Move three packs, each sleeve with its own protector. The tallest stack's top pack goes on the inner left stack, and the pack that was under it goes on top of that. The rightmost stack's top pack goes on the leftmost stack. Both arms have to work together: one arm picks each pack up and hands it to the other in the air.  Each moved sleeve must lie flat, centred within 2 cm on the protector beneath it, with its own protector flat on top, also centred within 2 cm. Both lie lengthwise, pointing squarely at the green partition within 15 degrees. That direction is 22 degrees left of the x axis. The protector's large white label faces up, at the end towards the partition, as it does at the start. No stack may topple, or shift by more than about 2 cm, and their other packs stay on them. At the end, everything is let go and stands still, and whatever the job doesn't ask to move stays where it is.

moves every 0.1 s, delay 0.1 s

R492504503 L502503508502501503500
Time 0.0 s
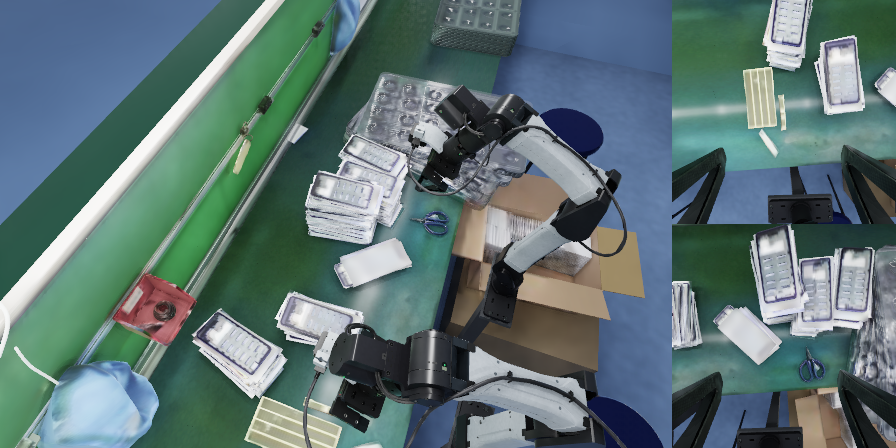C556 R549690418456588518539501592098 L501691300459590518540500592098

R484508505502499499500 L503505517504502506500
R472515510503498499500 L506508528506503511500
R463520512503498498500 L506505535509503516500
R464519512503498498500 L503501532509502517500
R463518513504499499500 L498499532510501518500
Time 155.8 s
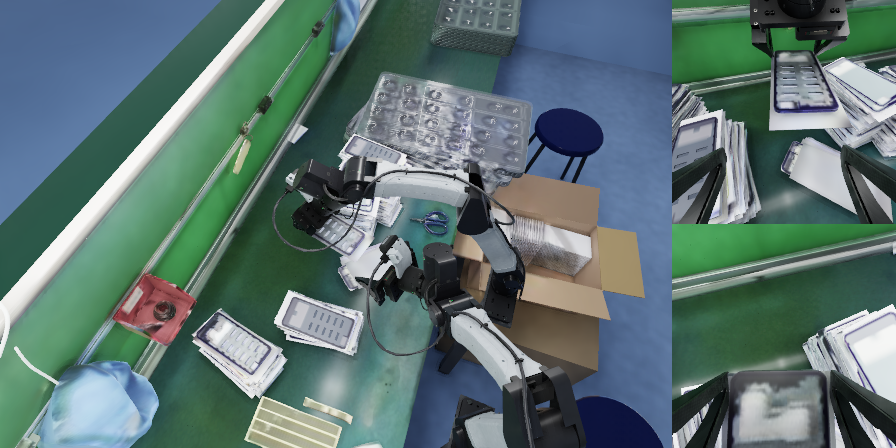C556 R478716406453583530556501583084 L516715372425537555559501581097

R497509494500504498500
R496509495500504498500
R496510495500504498500
R496511494500503497500
R497510496500503497500
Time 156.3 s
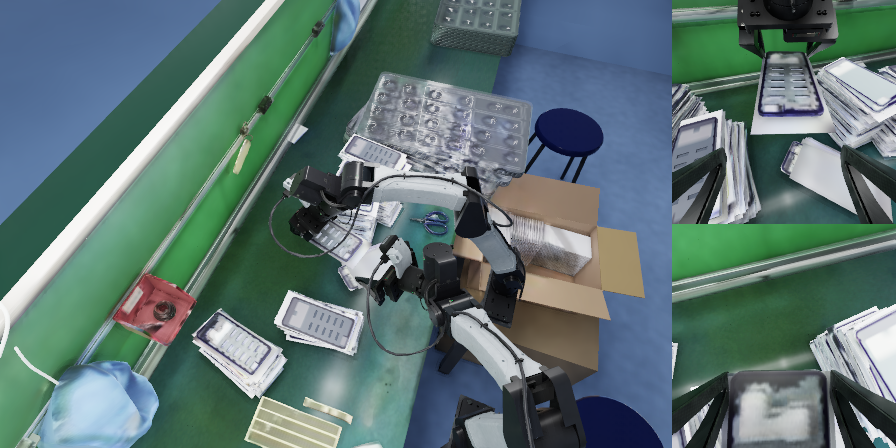C556 R477716403453583530557502582084 L516715372425537555559501581097

R498509499501503497500
R500509502501503497500
R500509503501503497500
R499509503501503498500
R499509503501503498500
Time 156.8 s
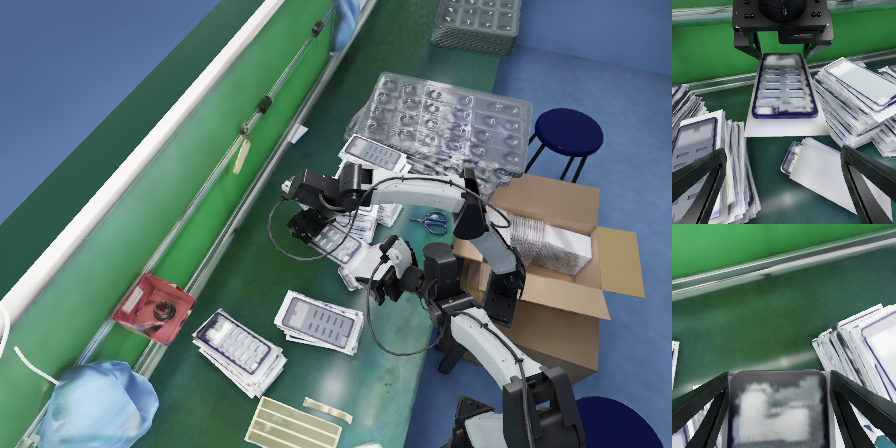C556 R477716402454583530557502582084 L516715372425537555559501581097

R499508502501502498500
R500506501
hold
hold
hold
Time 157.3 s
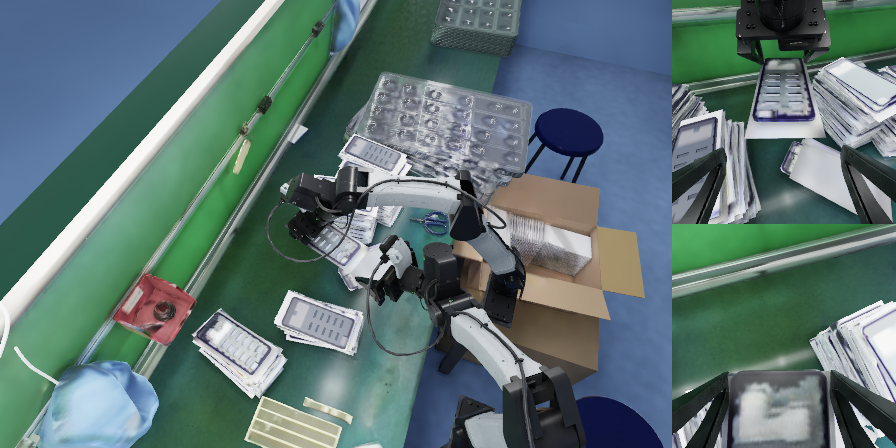C556 R476719402456584532559500581084 L516715372425537555559501581097

hold
L499499500498501501500
L498498501
L490499507
L484502512
L483504513
L484504511
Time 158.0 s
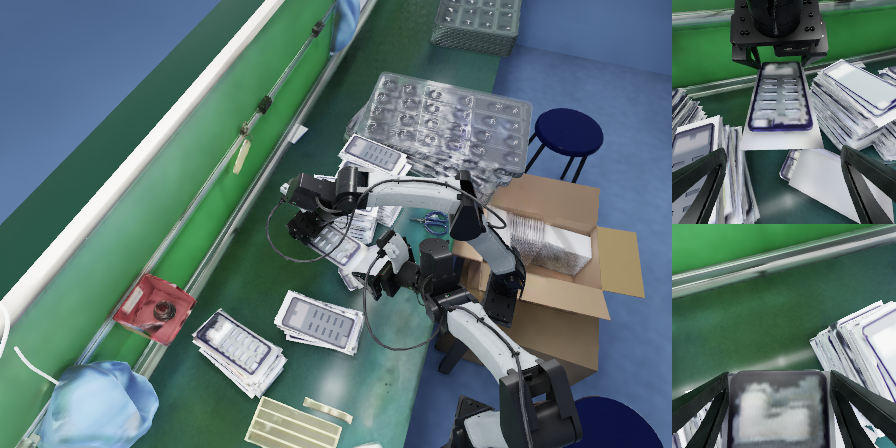C556 R476719402456584532559500581084 L513715375425538555560502580097

L487501509
L489500508
L491502506
L493505505
L494506503
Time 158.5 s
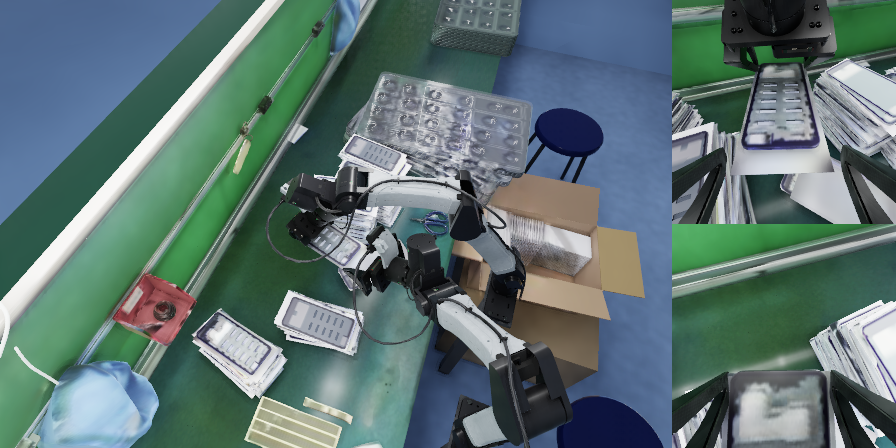C556 R476719402456584532559500581084 L509716378426538555560503580097

L495506502
R500498500 L496507501
R500498500 L497507500
R499497500 L497508499
R499496500 L498507497
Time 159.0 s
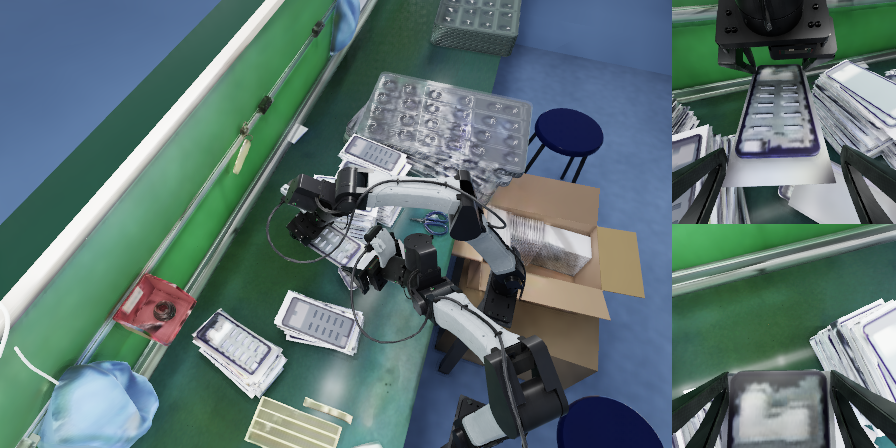C556 R477719402457584532559499581084 L508717380426537556560502580097

R499496500 L498507496
R499496500 L499508496
R499496500 L499508496
R499496500 L499509496
R499496500 L500508497
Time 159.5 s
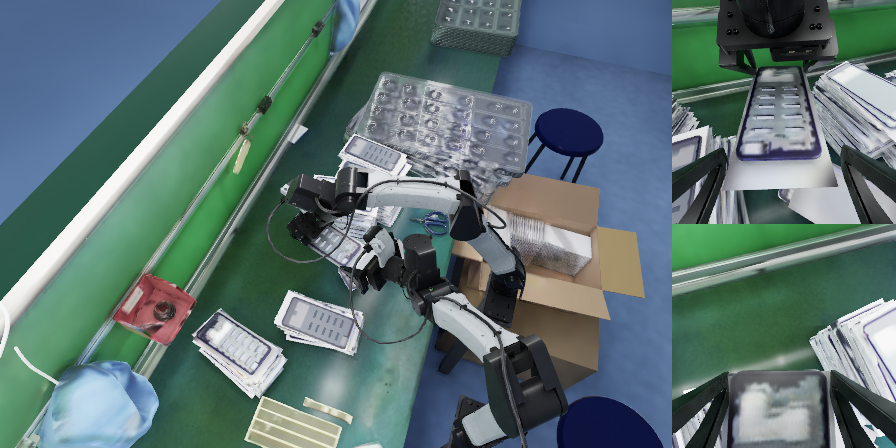C556 R477719402457584532559499581084 L507718379425537556560502580097

R499496500 L500505498
R499496500
R499497500
hold
hold
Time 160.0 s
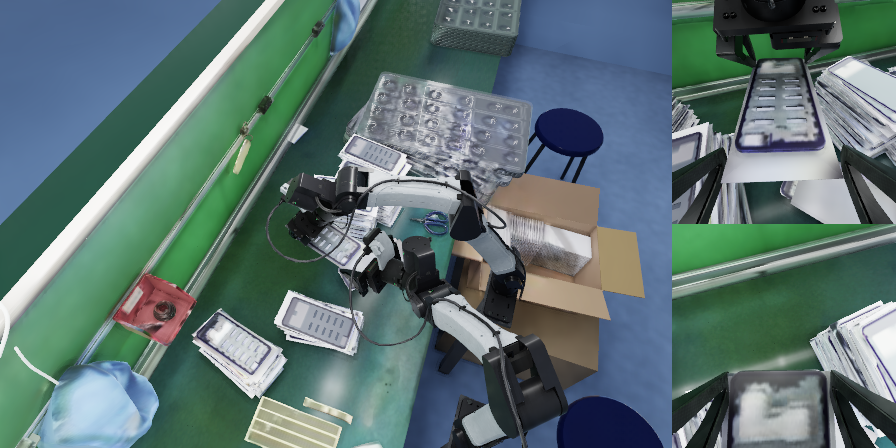C556 R476718402456584532559500581084 L507719379426538555561502580097

hold
hold
L500500500499500500481
L500500500499500500481
L500500500500500500488
L500500500500500500494
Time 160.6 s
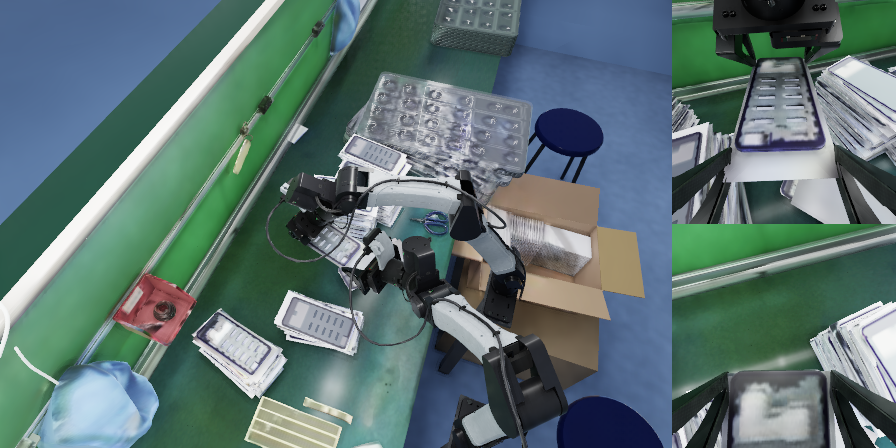C556 R476718402456584532559500581084 L507719379426538555561502580084

L500500500500500500494
L500500500500500500494
L500500500500500500505
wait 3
R501501500499500500515
R501501500499500500515
R501501500499500500510
hold
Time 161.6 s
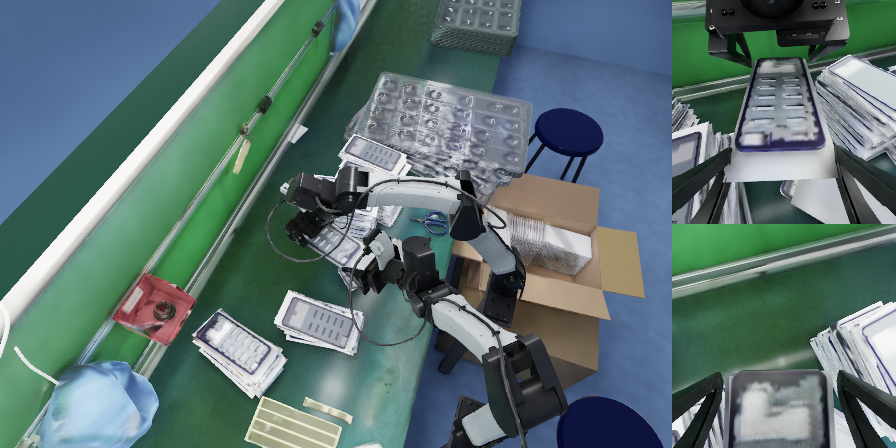C556 R476718402456584532559500581097 L507719379426538555561503579084

hold
hold
R501494500502500502500
R502488500504500504500
R505478504507501508500
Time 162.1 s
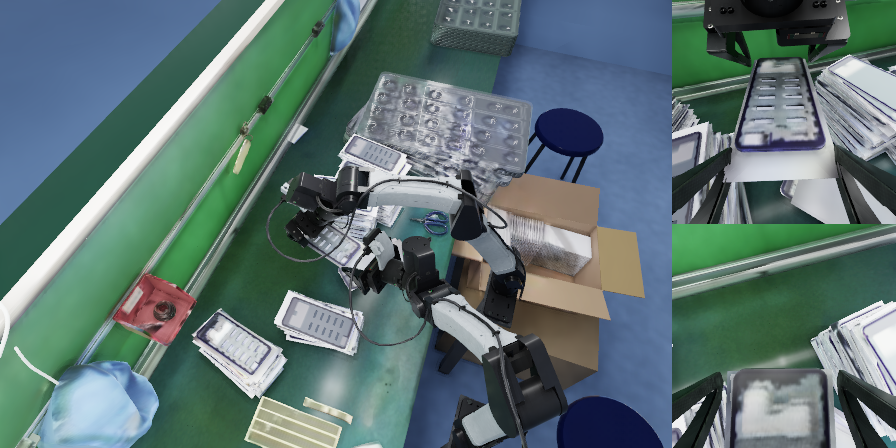C556 R477718402455584532559501581097 L507719379426538555561503579084

R507469508510501512500
R512470519511501513500 L494500494
R514473530512501514500 L489500489500498500500
R510481531510501512500 L488500488
R508486535509501510500 L483498482500498501500
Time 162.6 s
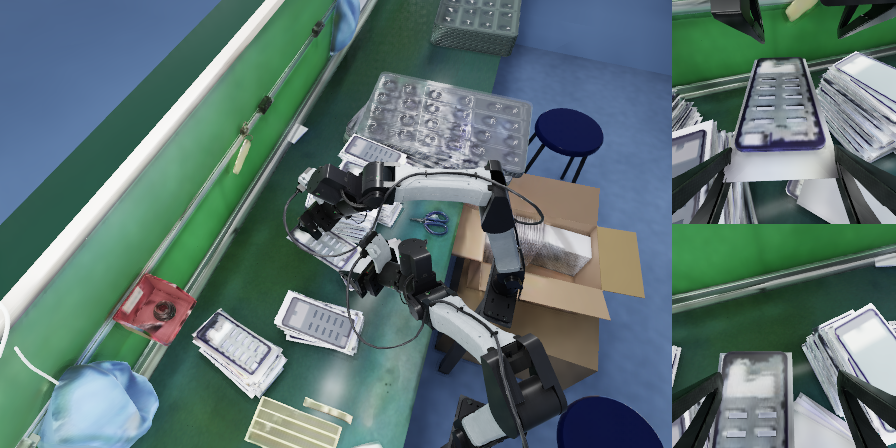C556 R484709405446576537558502582097 L505721376425539553559503581084

R506490535509501509500 L479497476501497501500
R507494529508500507500 L477495474502497502500
R503495520506500505500 L475491474503497502500
R497494511504500504500 L475489475504498503500
R493497505503499503500 L473489474504498503500
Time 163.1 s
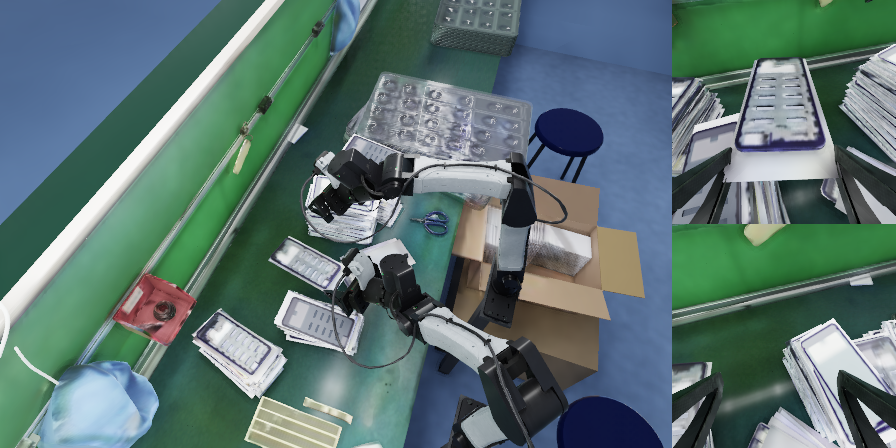C556 R489705415440568543559501581097 L495724366422542547553505585084

R495502504 L482489482503499503500
R496503503 L482489483503500503500
R497504503 L480489481503500503500
R498503503 L474490475503499503500
R498503503 L480489481503499503500
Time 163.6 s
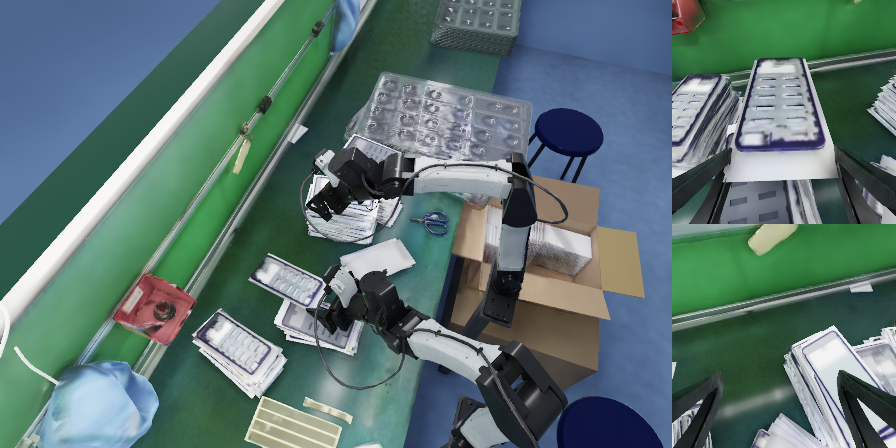C556 R488704415438566543558501581097 L484725355419542542548505587084

R499503502 L481490484503500504500
R500504502 L480492483503500503500
R500504502 L475494478502499503500
R500504501 L479495481502498503500
R500503501 L479497484501499502500
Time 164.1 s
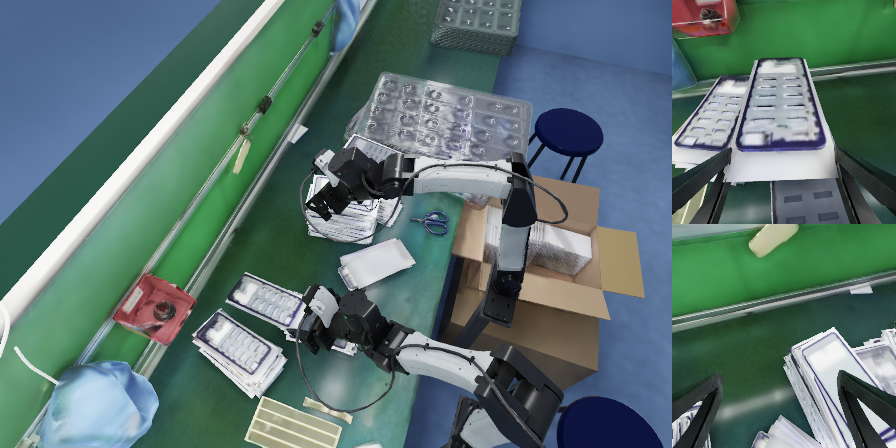C556 R487704416438565543558501581097 L474725343416540537542505591084

R500503500 L477498483501499502500
R500503500 L471498479501499502500
R500503500 L475494484501499503500
R500503500 L475491487502500505500
R500503500 L475489490503500506500
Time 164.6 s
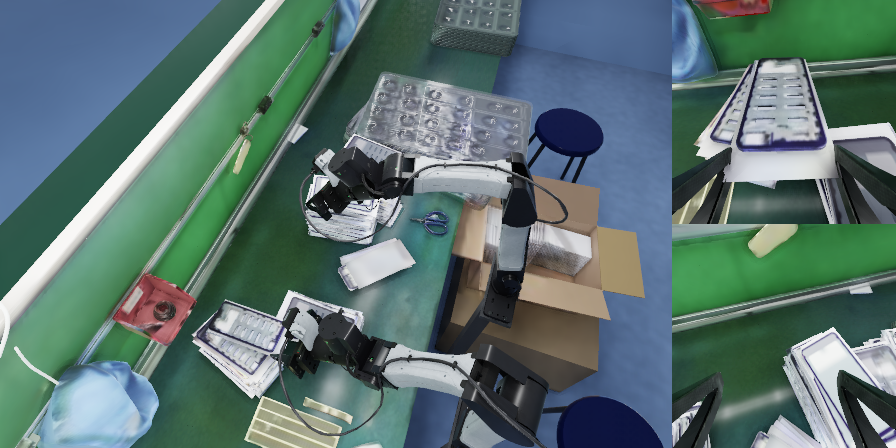C556 R487704416438565543558501581097 L466729332415543530536506593084

R500503501 L473491489503500506500
R500503500 L474491488502499505500
R500503500 L480488495502501506500
R500503500 L486490502502502506500
R500502500 L490493505503502506500
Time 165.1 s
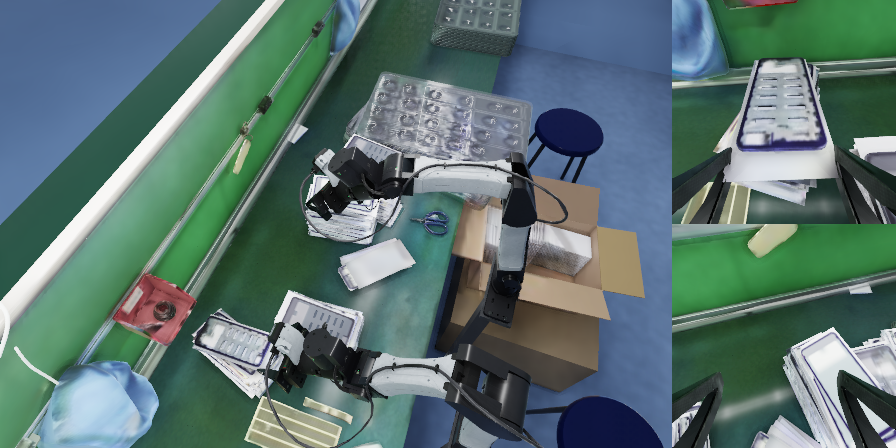C556 R488705416438565544558501581097 L459732325414543528534506594084

L492497506502502505500
L494498504502501504500
L495500503502501504500
L496501502502501503500
L497504502502501503500
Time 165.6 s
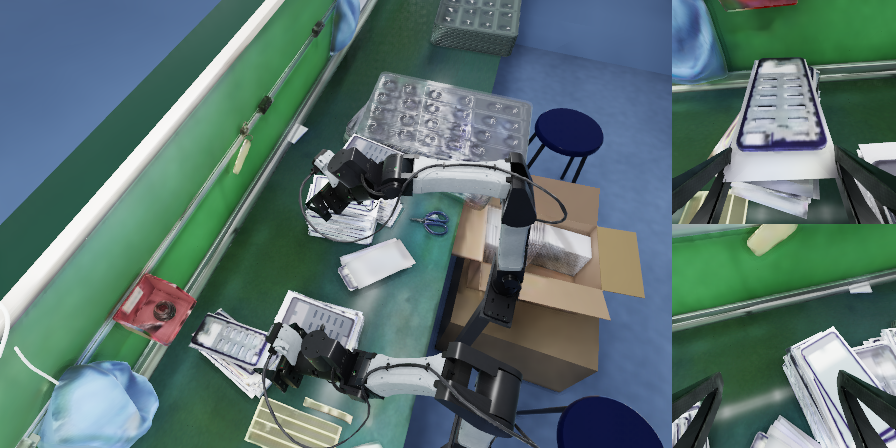C556 R487705416438566544558500581097 L457733326413540529534506594084

L498505502
L498502502
L499501502
hold
hold
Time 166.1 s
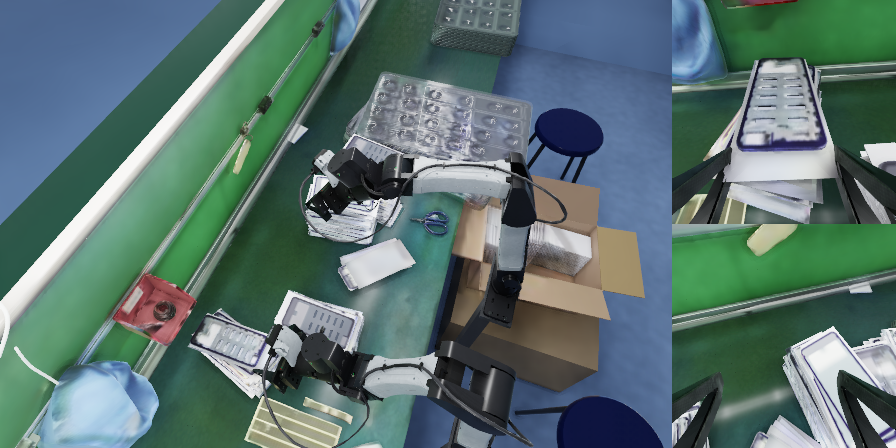C556 R487705416438566544558500581097 L456735326413539529534505594084

hold
L500500501500501500515
L500500501500501500515
L500500501500501500510
hold
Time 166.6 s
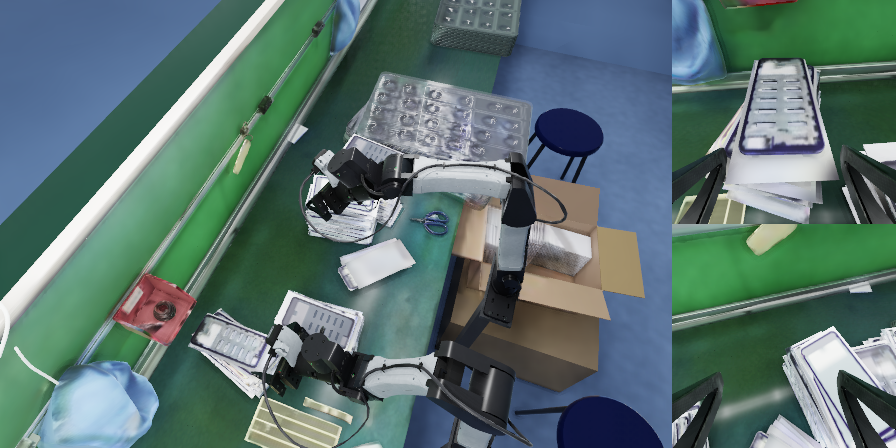C556 R488705416439566544558500581097 L456735326413538530535505594097

hold
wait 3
L503493499
L506485499
L513472497499499498500
L519456495498499496500
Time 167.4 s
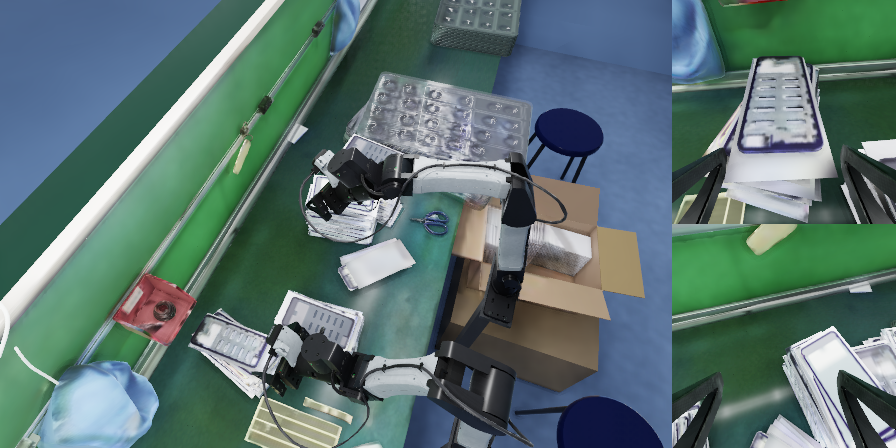C556 R488705416439566544558500581097 L457735326413540530535505593097

L524449494498499494500
L525450493496499492500
L519471494496498492500
L514492495496498492500
L509506497497499493500
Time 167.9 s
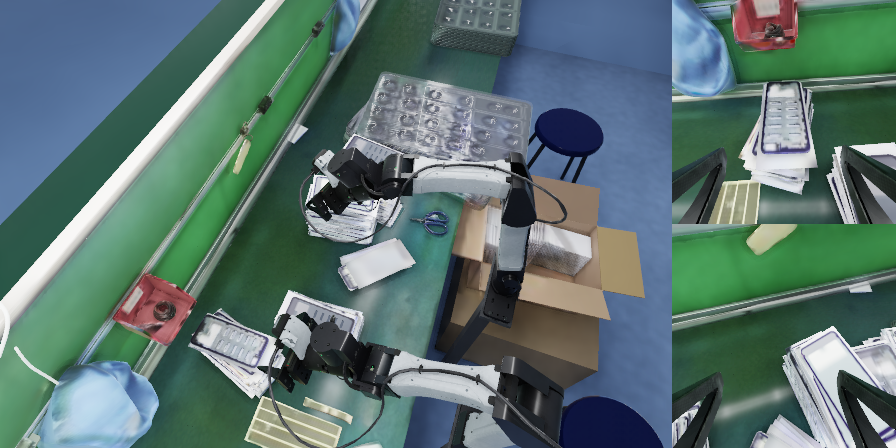C556 R488705416439566544558500581097 L463717324414542530535506593097

L506504498498499495500
L504498499
L502495500
L501492500
L500490501
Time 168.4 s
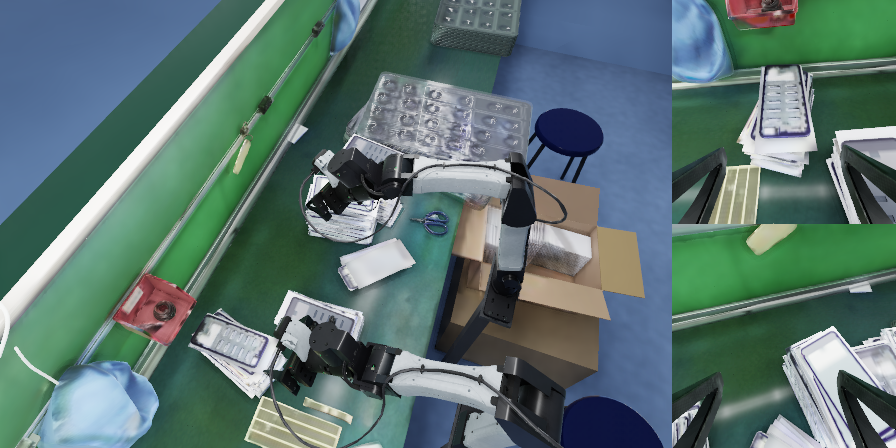C556 R488705416439566544558500581097 L465721323418549528535506593097

L499489501
L499491501
L499494500
L500498500
hold
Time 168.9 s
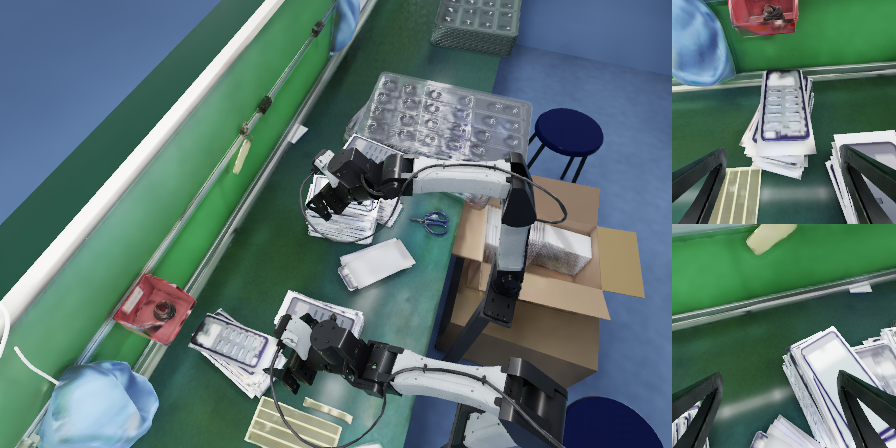C556 R488705416439566544558500581097 L465719323417548528535506594097

hold
hold
hold
hold
hold
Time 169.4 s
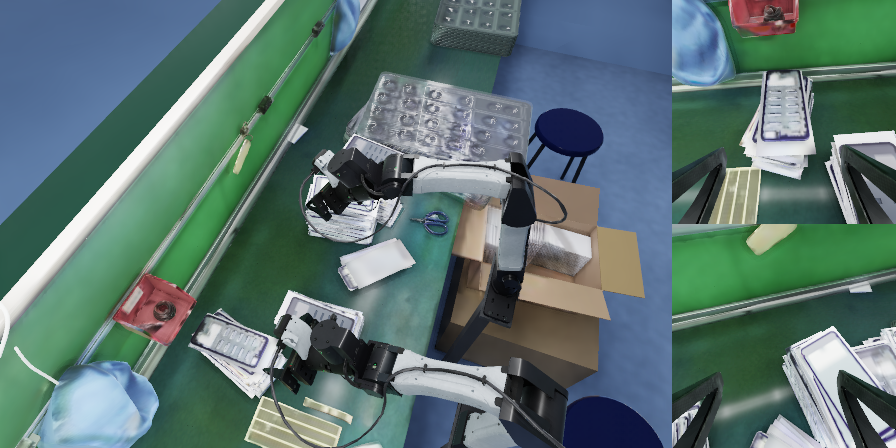C556 R488705416439566544558500581097 L465718323417548528535506594097

hold
hold
hold
hold
hold
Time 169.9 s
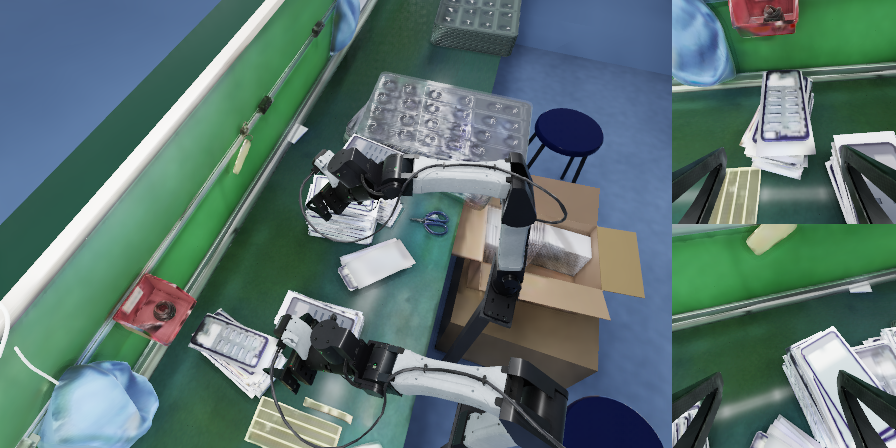C556 R488705416439566544558500581097 L465718323417548528535506594097

hold
hold
hold
hold
hold
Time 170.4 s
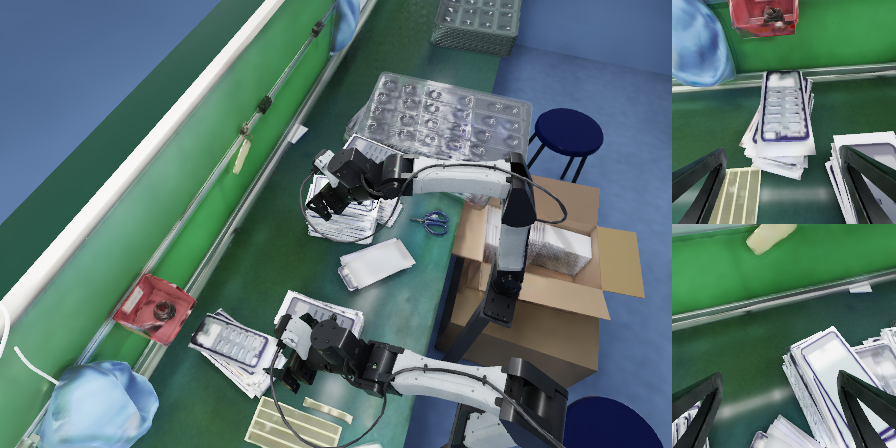C556 R488705416439566544558500581097 L465718323417548528535506594097

done
